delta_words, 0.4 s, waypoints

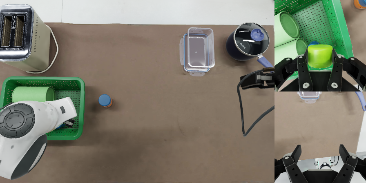R 347 463 91, 10 99 2, 99 -10 -5, 87. L -283 704 16, -14 99 5, 92 15 -38, 51. Camera 862, 2 99 16, 100 -2 0

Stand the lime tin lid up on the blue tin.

R close 1 L right 29 up 9 away 29 tipnear 8 cw 14 tipleft 16 close 40
